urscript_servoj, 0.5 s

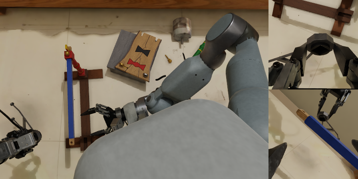R joints -6 60 -102 98 -5 15 41, 224 159 293, 15 99 -8, 73 -6 68, 101. L joints 51 19 25 -123 -19 2 29, 258 339 313, 18 -31 -94, -98 2 -19, 40. Camera 93 13 1203, 20 -9 -98, -41 -91 0
servoj([-0.1114, 1.0486, -1.7849, 1.7128, -0.0802, 0.2652, 0.7154]) # right
rq_move(1) # right
servoj([0.8861, 0.3287, 0.4417, -2.1529, -0.3403, 0.0311, 0.5082]) # left
rq_move(155) # left

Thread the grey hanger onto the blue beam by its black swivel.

servoj([-0.1595, 1.0817, -1.7855, 1.6243, -0.2343, 0.3129, 0.7644]) # right
rq_move(0) # right
servoj([0.8780, 0.4294, 0.6934, -2.1813, -0.5781, -0.1792, 0.3270]) # left
rq_move(255) # left
